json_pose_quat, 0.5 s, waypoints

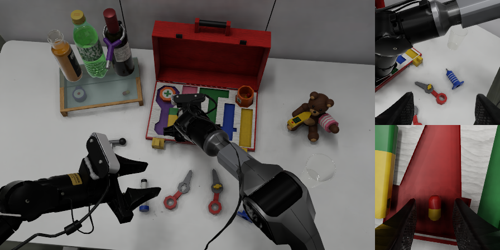R 419 10 23, 33 5 -94, 17 -99 0, 33. L 197 72 288, 37 -77 -52, -81 -54 22, 54. Camera 4 -22 954, 42 4 -91, 10 -99 0
{"right": {"position": [0.419, 0.010, 0.023], "rotation": [0.013, -0.982, -0.082, -0.170], "gripper": 0.033}, "left": {"position": [0.197, 0.072, 0.288], "rotation": [0.314, 0.791, -0.364, 0.379], "gripper": 0.054}}

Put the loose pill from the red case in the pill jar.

{"right": {"position": [0.422, 0.009, 0.040], "rotation": [0.016, -0.981, -0.082, -0.174], "gripper": 0.000}, "left": {"position": [0.197, 0.071, 0.288], "rotation": [0.314, 0.792, -0.364, 0.377]}}
